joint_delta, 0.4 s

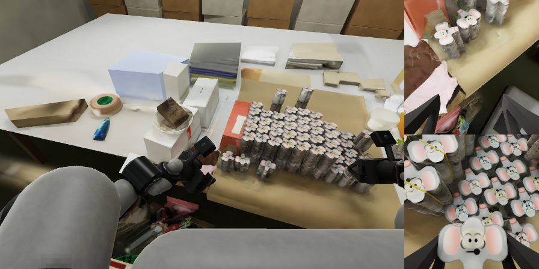R joints 31 40 43 -133 28 65 -27, 419 -427 120, 63 2 -78, 4 -100 0, 52. L joints 15 52 -19 -147 12 51 -23, 402 52 122, 39 -59 -70, -83 -56 1, 67. Torso joints 680. Base. Camera 63 60 645, 69 1 -72, 0 -100 -1

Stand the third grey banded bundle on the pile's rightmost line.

R345565418755474412455485 L500500500500500500500501 B500500500
